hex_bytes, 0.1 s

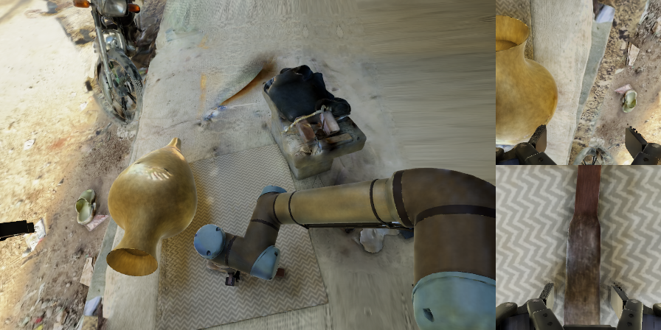R -150 882 241, 7 100 7, -14 8 -99, 66. L -618 501 231, -12 87 48, -97 1 -25, 87. Camera 925, -11 80 59, 99 14 0

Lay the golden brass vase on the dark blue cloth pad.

8008008008008008003F780080080080080080001C
